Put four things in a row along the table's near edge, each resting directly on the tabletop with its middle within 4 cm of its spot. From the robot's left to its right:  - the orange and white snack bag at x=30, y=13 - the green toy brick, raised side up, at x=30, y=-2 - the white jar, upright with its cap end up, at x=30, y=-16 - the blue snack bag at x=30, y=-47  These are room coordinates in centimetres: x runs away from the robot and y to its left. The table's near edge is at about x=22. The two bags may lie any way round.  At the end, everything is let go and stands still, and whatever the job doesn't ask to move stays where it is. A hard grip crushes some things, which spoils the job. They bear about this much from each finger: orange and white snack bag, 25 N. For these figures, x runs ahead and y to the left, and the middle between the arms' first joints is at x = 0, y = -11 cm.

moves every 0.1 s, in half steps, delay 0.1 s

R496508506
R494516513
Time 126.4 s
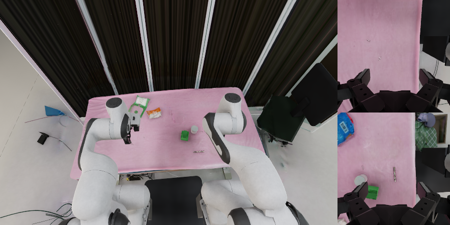C556 R565735369500600500500500400085e566651251 L438735364500600501506501400085e442651245

R484538530
R475560546
R473562540
R468576546
R463580550494502502500
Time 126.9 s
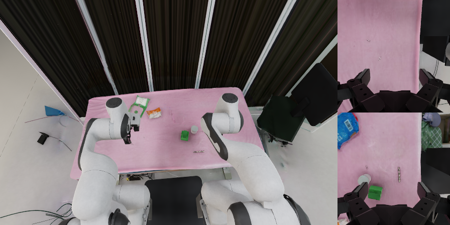C556 R563740375501600502502502400085e566648257 L438735364500600501506501400085e442651245

R459584557
R456588560494504502500
R456590565494504502500
R456588567494504502500
R455586569497504503500
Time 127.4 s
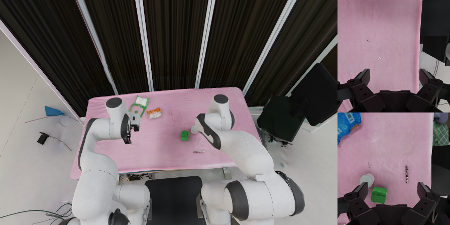C556 R558754384501600502502502400085e565644273 L438735364500600501506501400085e442651245

R456586571497504503500
R456586571495504504500
R456586571495504504500
R456588571495504504500
R454588572497504503500
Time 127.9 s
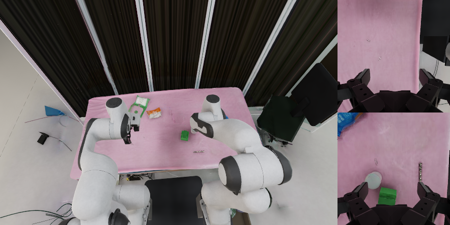C556 R552767395501600502502502400085e563644293 L438735364500600501506501400085e442651245

R455590569496504501500
R457590568
R459586563
R470570552
R476564543
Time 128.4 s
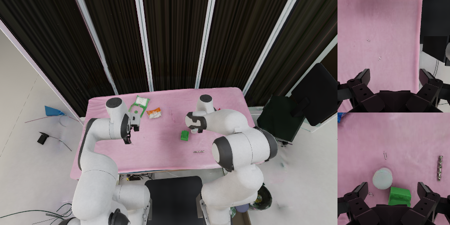C556 R545782405499600500501500400085e561648312 L438735364500600501506501400085e442651245

R482554535
R485548532
R488544527
R489540525
R490536520
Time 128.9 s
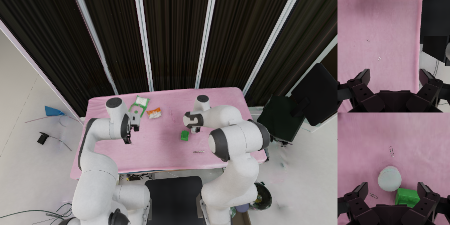C556 R543787409499600500501500400085e560651320 L438735364500600501506501400085e442651245

R493530517
R494528514
R495528512
R495532512
R495530510
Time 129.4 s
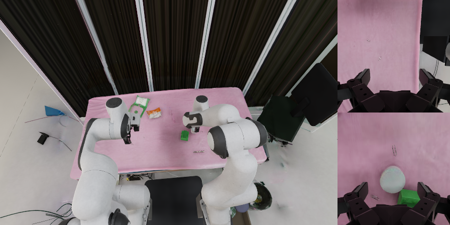C556 R542790410499600500501500400085e560652323 L438735364500600501506501400085e442651245

R495528510
R497522509
R497518509
R499514509
R498514507
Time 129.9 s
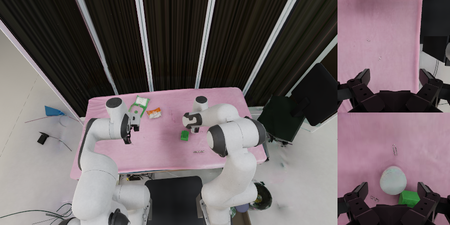C556 R542792411499600500501500400085e560653325 L438735364500600501506501400085e442651245

R498514507
R497512505
R499508503
hold
hold
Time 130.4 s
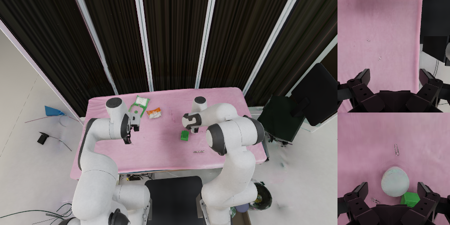C556 R542794412500600500500500400085e559654327 L438735364500600501506501400085e442651245

R502494499
R502494499
R501496497
R501496497
R501496496
R501496496
R501496496
R501496496
R502504493
R501512491
R501526489
R502540487
R501546489
R501548491
R501538496
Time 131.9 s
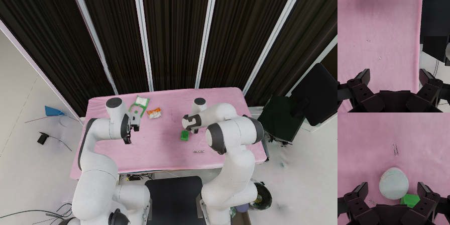C556 R542798411500600500500500400085e559655328 L438735364500600501506501400085e442651245

R501528497
R502518499
R503512501
R503510501500500500460
R503510501500500500460
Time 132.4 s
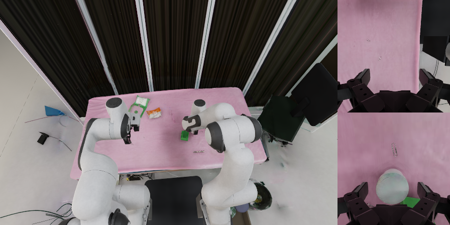C556 R542800410500600500500500400075e559656330 L438735364500600501506501400085e442651245

R503510501500500500460
R502510499500500500460
R500508500500500500460
R500508500500500500460
R500508500500500500460
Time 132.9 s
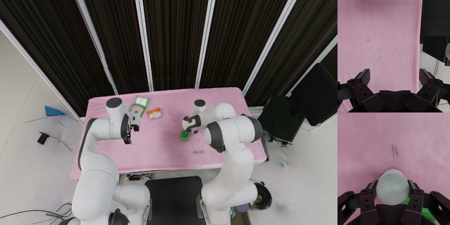C556 R542800410500600500500500400051e559656330 L438735364500600501506501400085e442651245

R500508500
R500508500
R500508500
R500508500
R500500500
R500492500
R500472500
R500454500
R500446500
R500438500
R501442497
R501448496
R500458494
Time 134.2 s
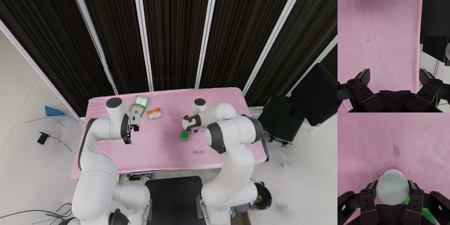C556 R542797411501600501500501400051e559655328 L438735365500600501506501400085e442651245

R499464492
R499468492
R498478494
R498488494
R496500495
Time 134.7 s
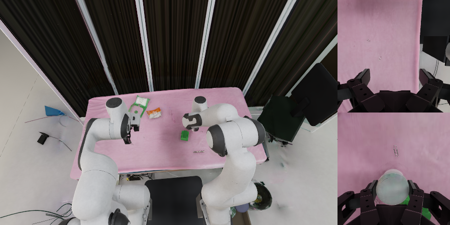C556 R542791411501600500500500400051e559653325 L438735365500600501506501400085e442651245

R496506493
R496508493
R496508495
R499506498
R501504502
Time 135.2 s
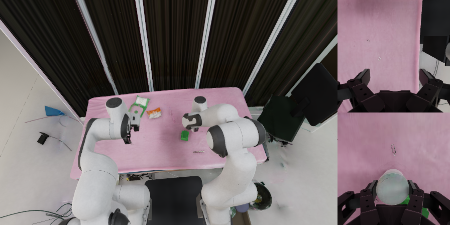C556 R542792410501600499500499400051e559653324 L438735365500600501506501400085e442651245

R502502506
R502502506
R502502506
R499502504
R499502503
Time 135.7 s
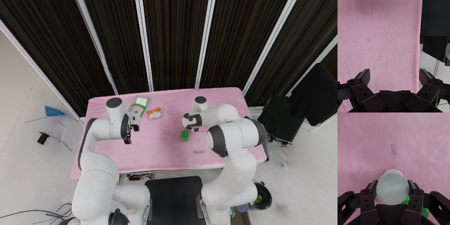C556 R542792410500600500500500400051e560653324 L438735365500600501506501400085e442651245

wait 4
R501492502
R501480502
R496458495
R493436490
R478432465
R465438438
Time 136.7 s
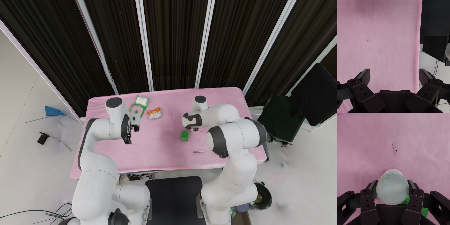C556 R540787410500600500501500400051e559651321 L438735365500600501506501400085e442651245

R465452429
R460468414
R457478407
R452482402
R463484424
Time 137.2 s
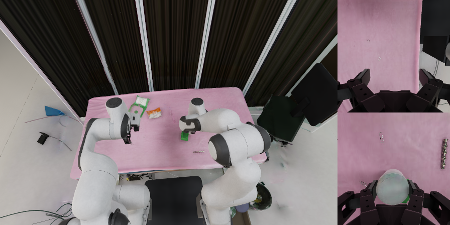C556 R533785398499600499503499400051e559648312 L438735365500600501506501400085e442651245

R463482424502506499490
R461482424504506499490
R456482415504506499490
R465482429504506499490
R462482426
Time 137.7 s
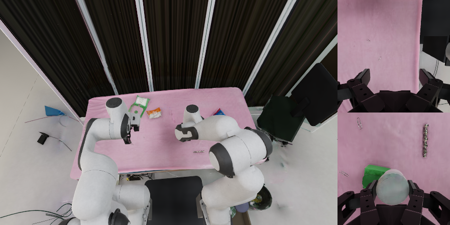C556 R524785384499600499502499400051e558645304 L438735365500600501506501400085e442651245

R461482424
R455482418
R450484411
R449484407
R457484419
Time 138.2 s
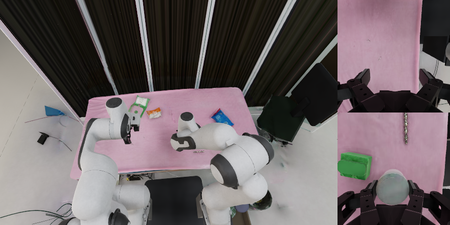C556 R516785372499600498502498400051e557644297 L438735365500600501506501400085e442651245

R464496427
R466506433
R478526452
R488544468
R495550485
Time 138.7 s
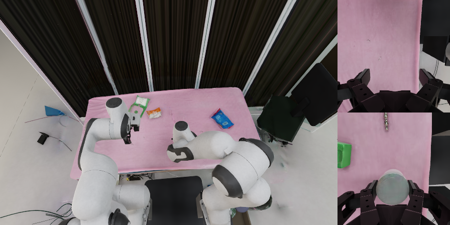C556 R510787361499600500502500400051e556644294 L438735365500600501506501400085e442651245

R496558493
R495558497
R494554502
R497548503
R497540505
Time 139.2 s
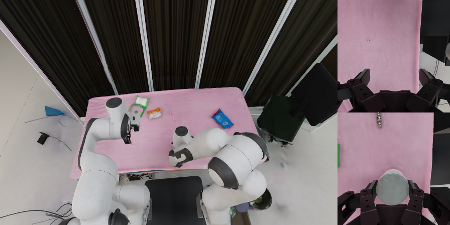C556 R510797359499600500501500400051e553645301 L438735365500600501506501400085e442651245

R496532508
R497528509
R497520511
R497516511
R495510512499502498534
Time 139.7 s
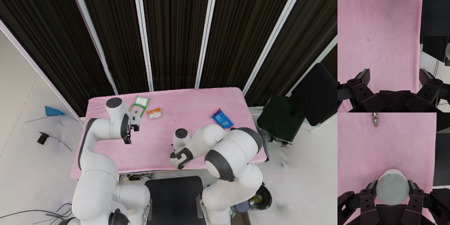C556 R510800359499600500501500400051e552647306 L438735365500600501506501400085e442651245

R495508512499502496534
R495508512499502498534
R495508512499502498527
R497508511499500498513
R496506508
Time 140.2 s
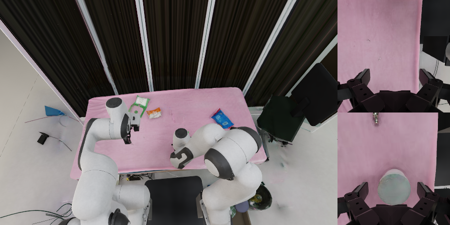C556 R510801360499600500500500400085e552647307 L438735365500600501506501400085e442651245

R497504503
hold
hold
R501496497
R501496497
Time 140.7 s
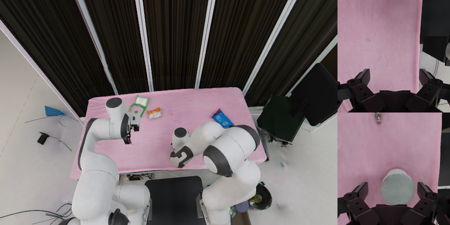C556 R510802361500600500500500400085e552647308 L438735365500600501506501400085e442651245

R501496497
R501488497
R501480497
R501454497
R501430497
R501408496
R500396494
R501408491
R503426489
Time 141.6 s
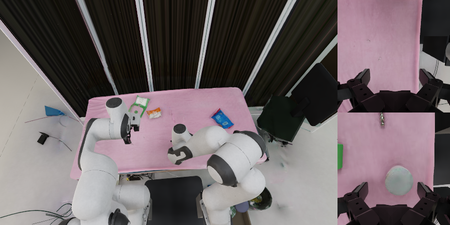C556 R510791362501600500499500400085e554645299 L438735365500600501506501400085e442651245

R502454487
R503476484
R503490484
R505494482
R505494482
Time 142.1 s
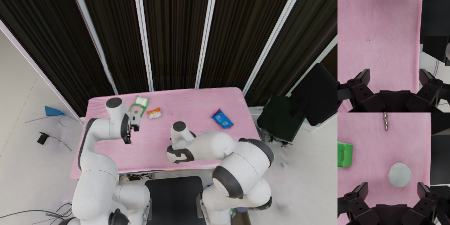C556 R509786362501600501500501400085e556644291 L438735365500600501506501400085e442651245

R505494484
R505494488
R504492492
R503494497
R502496499
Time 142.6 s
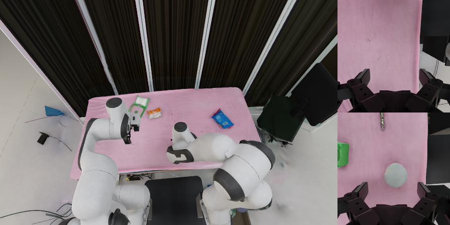C556 R510785360500600500501500400085e557644290 L438735365500600501506501400085e442651245

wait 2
R499504503
R499504503
R499504503
R499504503
R499504503
R499504503
R499504503
R507504510498494501500
R516504516498488501500
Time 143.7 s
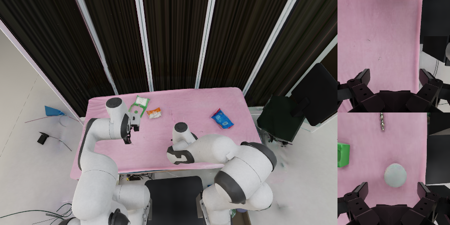C556 R510784360500600501501501400085e557643288 L438735365500600501506501400085e442651245

R539504531497474499500
R559506546499462498500
R573506558499454498500
R581508564499448498500
R583510568499446498500
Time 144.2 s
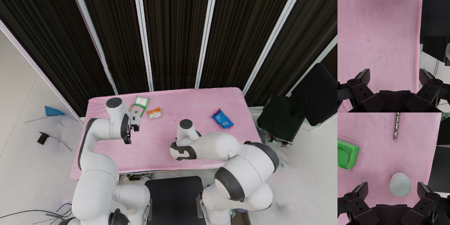C556 R521784367498600500527500404085e559643290 L438735365500600501506501400085e442651245

R581510569501444496500
R578510572501444496500
R576512574501444496500
R576512574501444496500
R579512576501444496500
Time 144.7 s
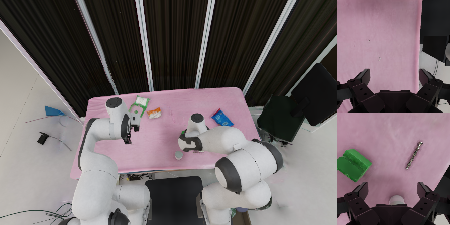C556 R534784376498600500556501417085e561644294 L438735365500600501506501400085e442651245

R581512575501444496500
R581512575501442496500
R581512577501442496500
R583512576500442494500
R585512576500444494500
